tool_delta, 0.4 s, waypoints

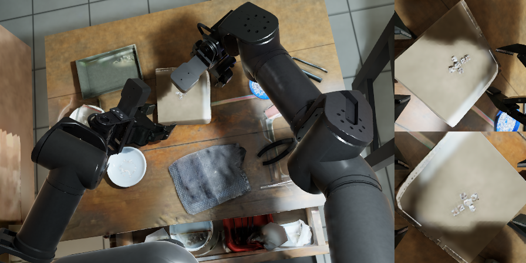R -131 965 376, -28 96 2, -66 -21 72, 71. L -247 965 258, 44 82 38, 74 -9 -67, 70. Camera 991, -16 96 22, 99 16 0

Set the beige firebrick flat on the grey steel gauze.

R502501502500500500482 L499501503500500500483
